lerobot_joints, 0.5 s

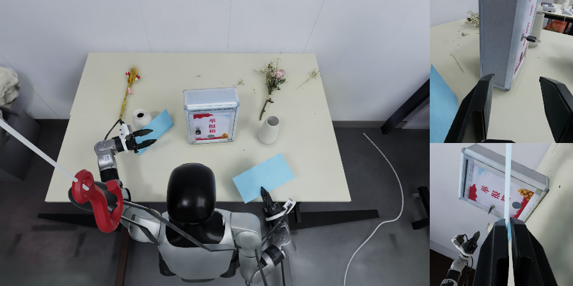R joints 19 -4 -52 -13 66 61 61, 166 -227 86, 91 36 20, 31 -27 -91, 2. L joints -48 50 6 37 -32 12 -85, 350 182 158, 41 -91 -11, -91 -41 6, 40. Camera -137 -42 1019, 47 -1 -88, 0 -100 1
{"right_j1.pos": 18.7, "right_j2.pos": -4.4, "right_j3.pos": -51.9, "right_j4.pos": -12.9, "right_j5.pos": 66.0, "right_j6.pos": 60.9, "right_j7.pos": 60.8, "right_grip.pos": 2, "left_j1.pos": -47.7, "left_j2.pos": 49.9, "left_j3.pos": 5.6, "left_j4.pos": 36.8, "left_j5.pos": -32.4, "left_j6.pos": 12.0, "left_j7.pos": -84.5, "left_grip.pos": 50}

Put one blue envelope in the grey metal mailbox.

{"right_j1.pos": 5.1, "right_j2.pos": -13.1, "right_j3.pos": -33.8, "right_j4.pos": -14.8, "right_j5.pos": 46.6, "right_j6.pos": 43.5, "right_j7.pos": 76.9, "right_grip.pos": 0, "left_j1.pos": -44.0, "left_j2.pos": 51.1, "left_j3.pos": 1.6, "left_j4.pos": 27.1, "left_j5.pos": -36.0, "left_j6.pos": 13.3, "left_j7.pos": -82.2, "left_grip.pos": 49}
